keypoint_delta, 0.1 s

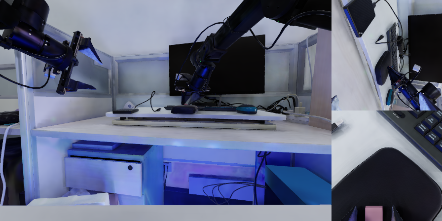R 91 13 665, -32 74 59, 87 -1 49, 34. L -206 -74 455, 44 31 84, 15 -95 27, 80. Camera 112, 0 7 100, 100 1 0

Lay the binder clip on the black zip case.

R498500502496498502505498505 L500500500501496501499505499
